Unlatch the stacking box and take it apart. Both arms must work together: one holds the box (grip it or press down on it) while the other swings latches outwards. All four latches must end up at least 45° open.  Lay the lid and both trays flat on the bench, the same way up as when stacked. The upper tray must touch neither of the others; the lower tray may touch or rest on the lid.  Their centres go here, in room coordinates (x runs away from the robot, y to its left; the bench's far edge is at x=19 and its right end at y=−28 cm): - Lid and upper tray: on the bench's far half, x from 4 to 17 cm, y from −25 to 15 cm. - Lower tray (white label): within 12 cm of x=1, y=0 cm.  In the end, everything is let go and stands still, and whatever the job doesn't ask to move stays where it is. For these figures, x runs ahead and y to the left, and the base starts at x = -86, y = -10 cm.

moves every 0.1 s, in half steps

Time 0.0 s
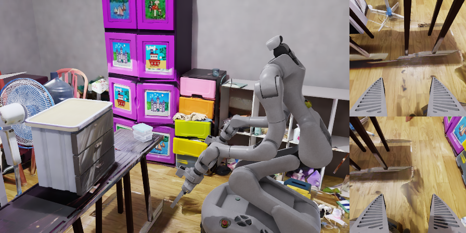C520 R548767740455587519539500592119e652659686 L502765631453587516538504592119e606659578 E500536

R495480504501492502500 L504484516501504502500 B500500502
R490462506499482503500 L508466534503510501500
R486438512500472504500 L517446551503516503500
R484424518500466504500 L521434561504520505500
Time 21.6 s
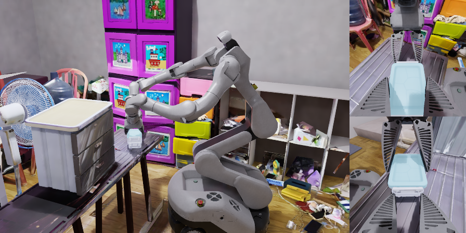C520 R432704725507573433401500489063e508622797 L435695711492577564599501511095e515620618 E500536

R497504516 L500500494e493474486
R497506518 L500500496e491468484
R497506518 L494498488
R497506514e496488506 L494500492
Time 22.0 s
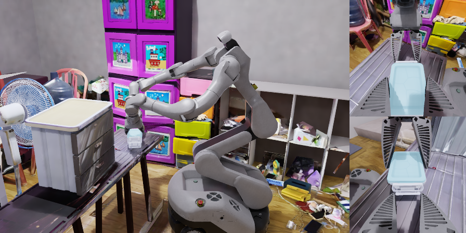C520 R432704727508573433401500489063e507622797 L436695711493576564599500511095e514617616 E500536

R500506510e496488506 L496502494
R500500500 L500500500 B500500500
R500500500500500500500
hold
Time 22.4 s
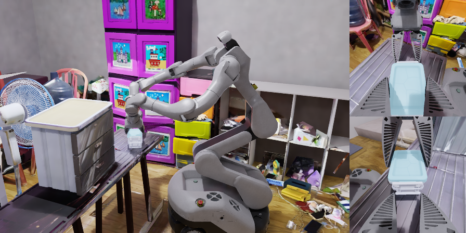C520 R433705728508574433401501489063e507621798 L436694711492576564599501511095e514617615 E500536

L498502498
R502500496 L498502498
R502500496
hold
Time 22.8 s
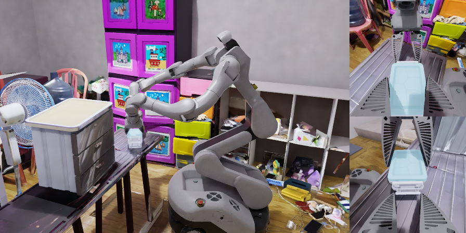C520 R433706728508573433401501489063e507621798 L436694711492576564599501511095e514617615 E500536

hold
R502498498498500500514
R502498498500500500509
hold
R496500502
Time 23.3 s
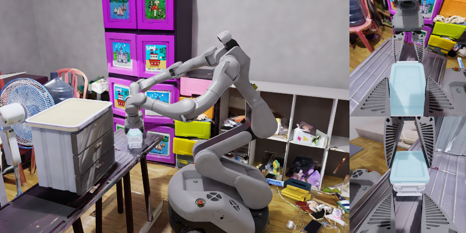C520 R434705727509573432401501488073e507621798 L436694710492576564599501511095e514617615 E500536

R494502504
R496500504
R496494496
R494490490500500502500
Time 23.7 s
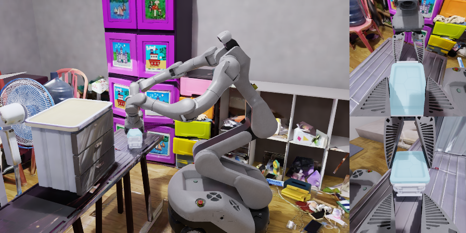C520 R434705726509573432401501488072e507621798 L436694710492576564599501511095e514617615 E500536

R492490492
R492490496
R492494502502502502489e500488512
R492496504502502502489e500488512
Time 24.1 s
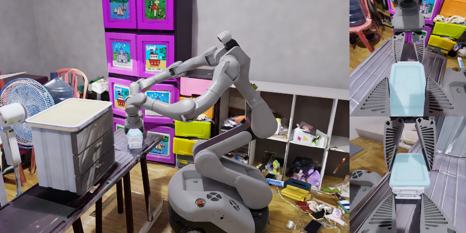C520 R434704725509573432401501488065e507620799 L435694710492576564599501511095e514617615 E500536

R492494506502502502495
R492494504
R492496502
R494498502
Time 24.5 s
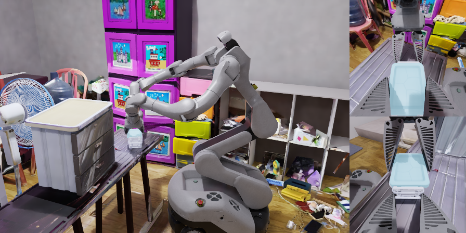C520 R434704725508573433401501489065e507619800 L435694710492576564599501511095e514617615 E500536

R494500508500502500507
R492504512
R493508514
R497514516
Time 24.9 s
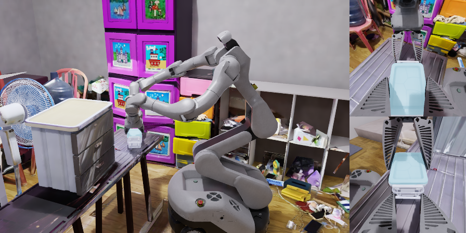C520 R433705726508573432401500489065e507620799 L435694710492576564599501511095e514617615 E500536

R497520518
R497522518
R500522512
R500522508
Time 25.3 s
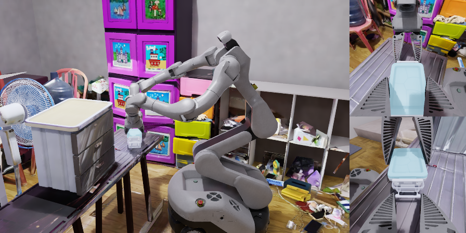C520 R432707728507573432401500490065e507621797 L435694710492576564599501511095e514617615 E500536

R500520506
R502516504e496496496
R502512504502498500514e496494502
R494500506502498502510
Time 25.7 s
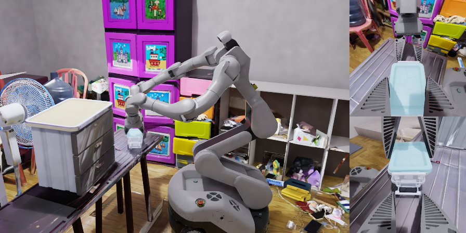C520 R433711729508573433401501489072e507621796 L435694710492576564599501511095e514617615 E500536

R490490498500500504505
R496494500
R494498504
R494498506
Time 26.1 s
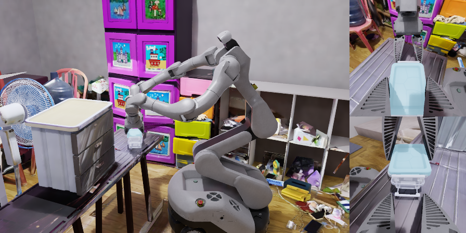C520 R433710729508573432401500489075e507621797 L435694710492576564599501511095e514617615 E500536

R494480506
R494462508
R490450510
R490448512
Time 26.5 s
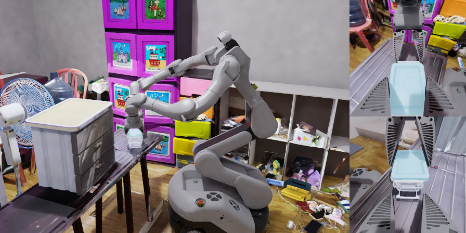C520 R433704729508573432401500488075e507617801 L435694710492576564599501511095e514617615 E500536

R490452510
R492456510
R494464500
R496468490
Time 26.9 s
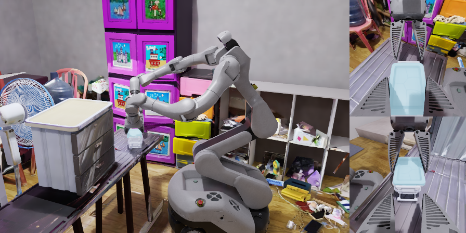C520 R433696729508573433401500488075e507613805 L435694710492576564599501511095e514617615 E500536

R497480482
R495488482
R495494484
R495496484e492486498
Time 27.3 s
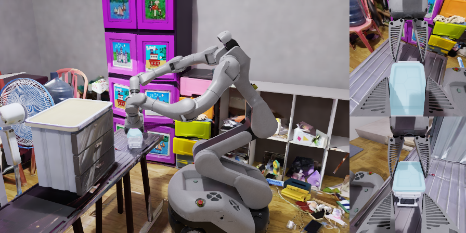C520 R434695726508573433401501489075e507612806 L436694710492576564599501511095e514617615 E500536

R496498488e492484498
R492490490
R492492492
R494494496
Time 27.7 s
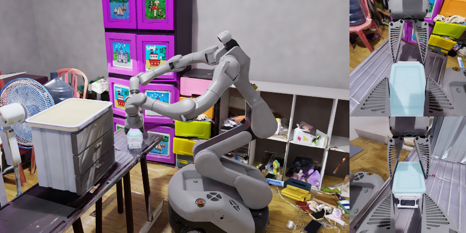C520 R434695725508574433401500489075e506611806 L436694710492577564599501511095e514617615 E500536

R494494498500500500485
R494494498500500500485
R494494496500500502492
R496494496
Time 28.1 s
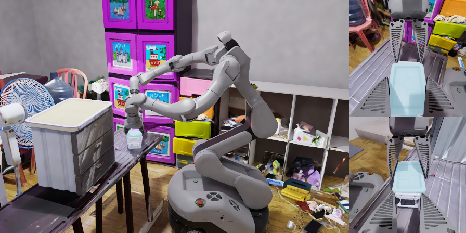C520 R433695725508574433401501489063e506610805 L435694710492577564599501512095e514617615 E500536

R496494496
R496494496
R496494496498500500507
R496494498
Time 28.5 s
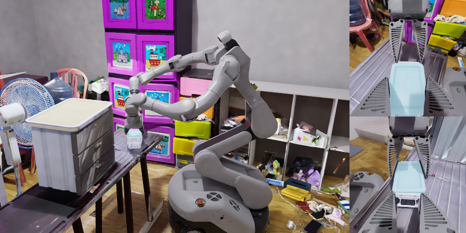C520 R433695725508574433401501489063e506610805 L435694710492577564599501512095e514617615 E500536

R496496496
R498496496
R498496496
R498496496
R498496496
R498496496
R498496496
R498496496
R498498498
R498498498
R498496498
R500500500
R502502502
R500502508
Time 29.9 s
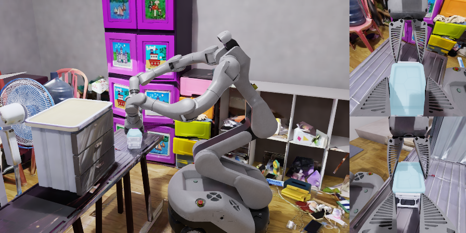C520 R433695725508573433401500489063e506611805 L435694710492576564599501511095e514617615 E500536

R499504514
R499506516
R497508518
R497508518 L498502496
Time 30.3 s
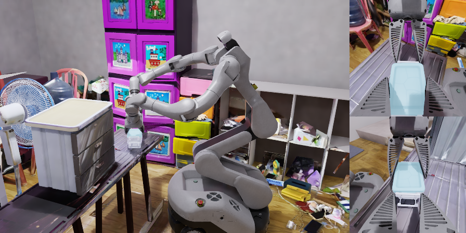C520 R433695726508573432401500488063e506611805 L436694711492576564599501511095e514617616 E500536

R497508514 L498502496
R500508512502500498514 L498502496
R500508512502500498509e496492500 L498502496
R500506506e496490502 L498502496
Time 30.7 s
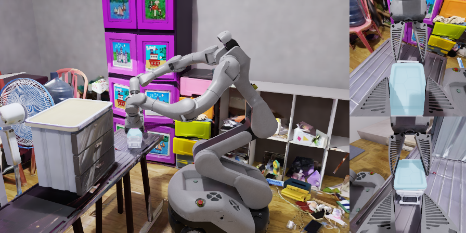C520 R434696728510573432401502488073e506611805 L436694711492576564599501511095e514617616 E500536

R490496504 L498504496
R492496504 L498502496
R496500504 L498502496
R498496494 L498502496
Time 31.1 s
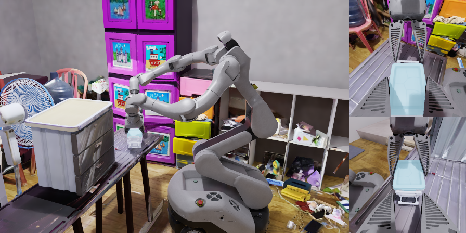C520 R434696727509573432401501488072e505610805 L436694711492576564599501511095e514617616 E500536

R499490484 L498502496
R498492488 L498502496
R496496496 L498502496
R496496498502500502489
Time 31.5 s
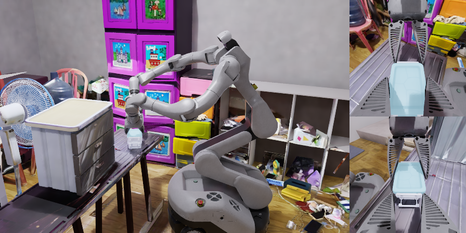C520 R434695725509573432401501488070e505609805 L436694710492576564599501511095e514617615 E500536

R496496500502500502489
R496496500500500502494
R498496500
R498496500
R498496500
R498500506
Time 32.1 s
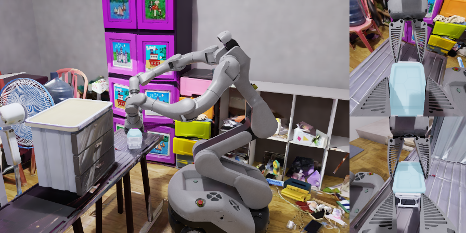C520 R434695725508573433401501488064e505609805 L435694710492576564599501511095e514617615 E500536

R496504510
R497510516
R499518518498502498500
R501524520494502498500
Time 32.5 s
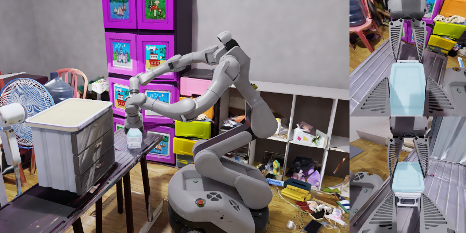C520 R433695727508572431401500488064e505611804 L435694710492576564599501511095e514617615 E500536

R501530522492500498500
R503534520488500496500
R503534514484500495500
R508534508486502495500e497556424
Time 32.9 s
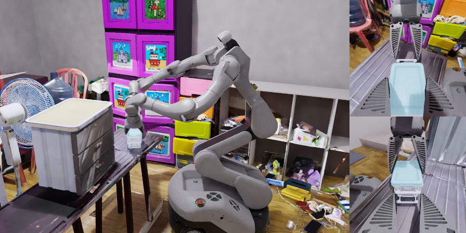C520 R431698729509564423401500489062e505619795 L435694710492576564599501511095e514617615 E500536

R510532502490502496500e500542440
R508520498
R508516500
R506510502
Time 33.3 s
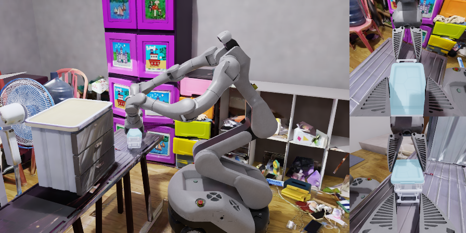C520 R432701729508561421401500490061e505624789 L435694710492576564599501511095e514617615 E500536

R500500500500500500500
R500500500
hold
R502504502
R502504502
R499492516506500500500
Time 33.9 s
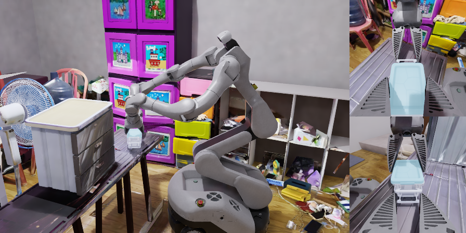C520 R432700729508561421401500489061e505623790 L435694710492576564599501511095e514617615 E500536

R497480530510498500500
R493464530512500500486e501444570
R492460512514500501486
R492460496512500502478
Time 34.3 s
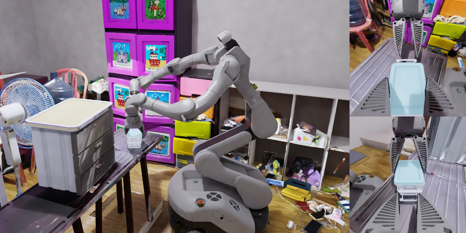C520 R433695731509567426401501488042e506614802 L435694710492576564599501511095e514617615 E500536

R493464486510502502486
R499482484508502502485
R499492484506500502493
R498506488
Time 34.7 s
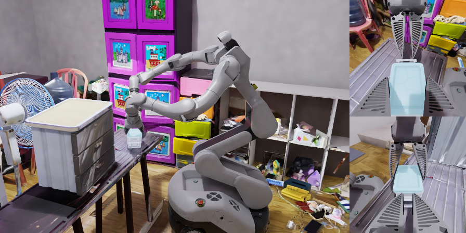C520 R432691727508570429401500488022e505608806 L435694710492576564599501511095e514617615 E500536

R498512492
R500516496
R502518498
R502514502
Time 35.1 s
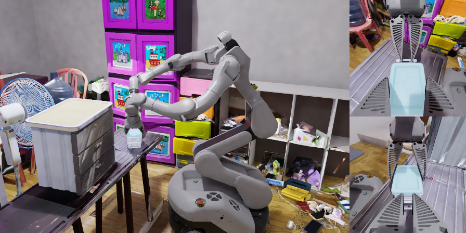C520 R432692725508570429401500488022e505609805 L435694710492576564599501511095e514617615 E500536

R502510502
R502508504
R502508504
R502508504
R502508504
R502508504
R502508504
R502506502
R500504502
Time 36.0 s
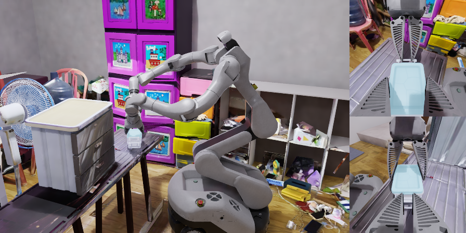C520 R432693725508570429401500488022e505609805 L435694710492576564599501511095e514617615 E500536

hold
hold
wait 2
R502506502
R502510502
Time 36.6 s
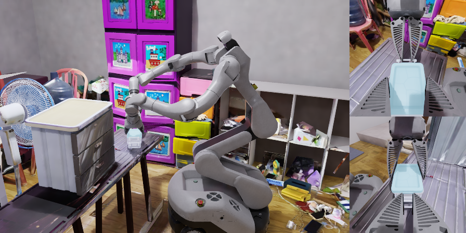C520 R432694726508570429401500489022e505609804 L435694710492576564599501511095e514617615 E500536

R500512504
R500512504
R502512504
R502510504
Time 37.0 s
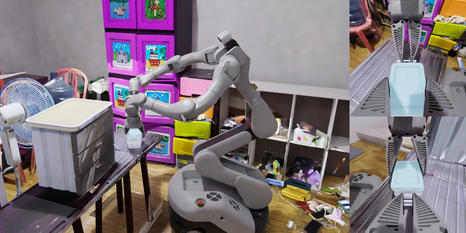C520 R432697727508571430401500489022e505611803 L435694710492576564599501511095e514617615 E500536

R502510504
R500510502498500500500
R500508500
R500506500496500500500
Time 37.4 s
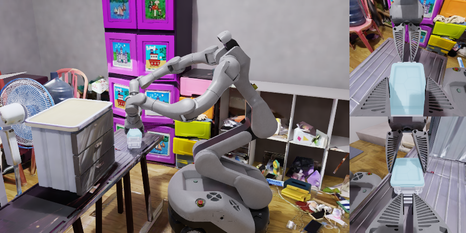C520 R432699728508570429401500489022e505613802 L435694710492576564599501511095e514617615 E500536

R500504498
R500502496
R500498494e496492498
R500494496e496492500
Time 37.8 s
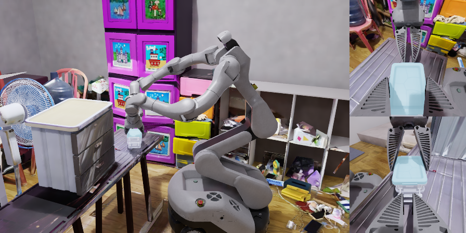C520 R433701728509570429401501489022e505614801 L435694710492576564599501511095e514617615 E500536

R490486496
R490488496
R492492500
R492492500
R494492500
R494492500
R492492500
R492492500
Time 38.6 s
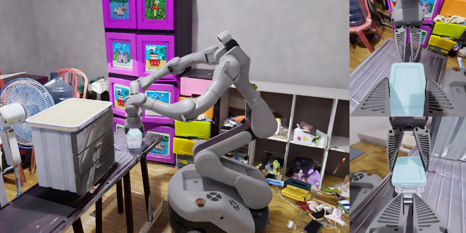C520 R433701728509569429401501489022e505613802 L435694710492576564599501511095e514617615 E500536

R492492498
R494492498
R494492498
R494492498
R494476504502500502500 L500500500500500500522
R494458510506500502500 L500500500500500500522
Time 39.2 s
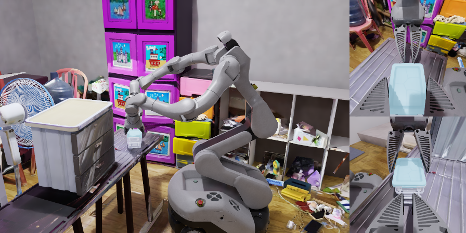C520 R433699728509570429401501488022e505611803 L435694710492576564599501511106e514616615 E500536

R492444508514500503500 L503490480502500500515
R492436496520502503500 L503478462504500500500e511472464
R493448470520502505540 L508476442506500500500e520466453
R496466452520500507540 L499470424504498502500
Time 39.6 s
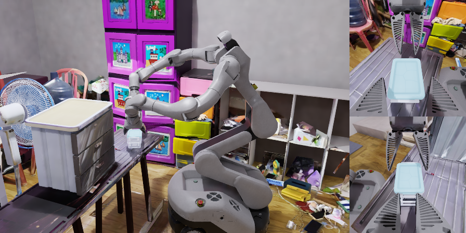C520 R434691725507579439401501489049e503600807 L436691702492575566599500512114e517612609 E500536

R500482444520498505540 L501482422504498502496
R500486440520498503540 L511498426
R500492444518500503540 L516522437500500498489e519478473
R502494448516500505532 L514532444500500498491e511480480
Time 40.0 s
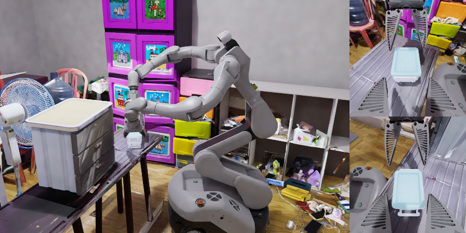C520 R434690715506587450401501489107e498594801 L439692688492574567599500511103e521609603 E500536

R504502456512500502516 L497530462500500502489
R503508462510498502505 L495536484502500502490
R501514472508500502500 L498542504502500500489
R499516480 L504546510500500498491
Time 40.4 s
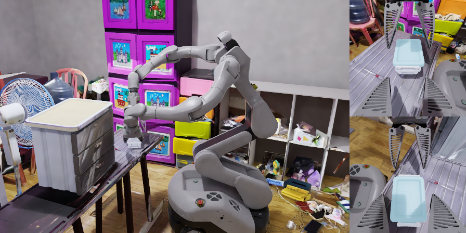C520 R435692708505590456401500489117e495593795 L437698684491574567599501512086e521609603 E500536

R499516486504500500500 L504538512500500498489e490502510
R502518490 L504532510500500500493e490498508
R502514492e498516490 L492508506
R502512496e500516494 L492504504
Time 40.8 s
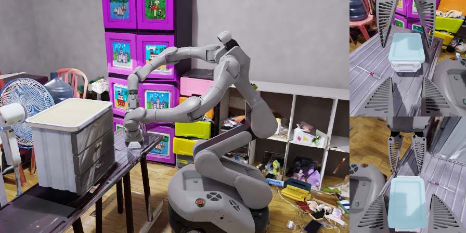C520 R435695706504590457401500489117e494595793 L438704685492575566599500512077e520610604 E500536

R504506498500500498495 L496502506
R502502500500500498495 L498500508
R500498498500500500489 L498498506
R500496496500500500489 L498498506
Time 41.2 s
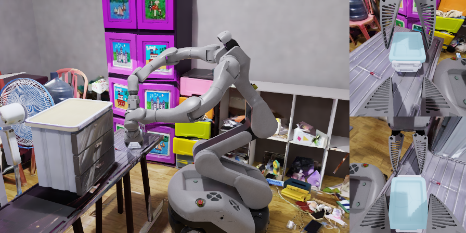C520 R435696706505591458401501489105e494596792 L438705686492575566599500512077e520610605 E500536

R498496496500500500489 L498498506
R498496498500500500489 L500498504
R498496498500500500489 L500498504
R500496498500500500489 L500498504
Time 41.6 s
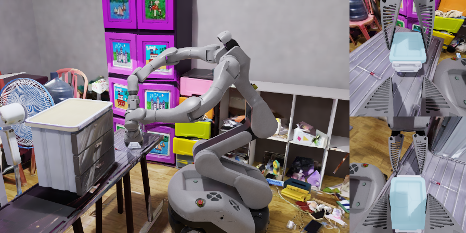C520 R435696706505591458401501489095e494596792 L438705686492574566599501512077e520610605 E500536

R500496498500500500495 L500498504
R500496498500500500495 L500498504
R500496500500500500495
R498496498500500500505
R498496500 L500498504
R498496500
R498496500
R498496500
R498496500
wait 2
L500498510
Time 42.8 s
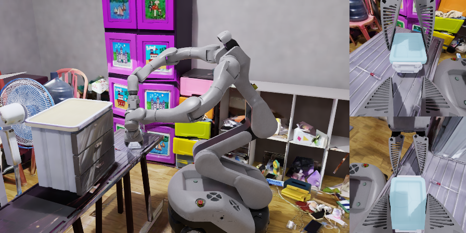C520 R435696706506591458401501489095e494596792 L438704687492574567599501512077e520610605 E500536

L497498518
L497498520
L495498518
L495498514
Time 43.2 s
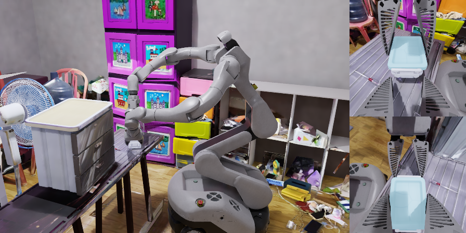C520 R435696706505591458401501489095e494596792 L438704691492574567599501512077e518610606 E500536

L496500510500502500500e486488507
L498500506e488486506
L488494500
L492498498
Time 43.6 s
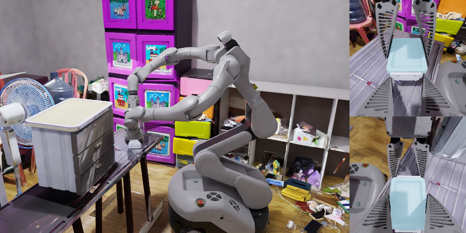C520 R435696706505591458401501489095e494596792 L438704693493574567599501510077e517609607 E500536

L496500496
L498500496500498500483
L498500496500498500483
L498502494498498498493
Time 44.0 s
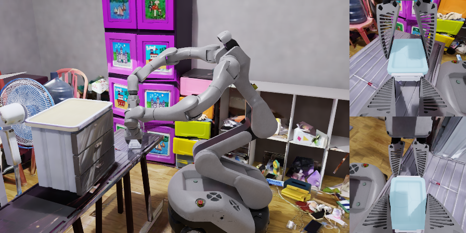C520 R435696706505591458401501489095e494596792 L437703693492574567599501511063e517609607 E500536

L500504494
L500502496
L500502496
L500502494500500500507
L500502494
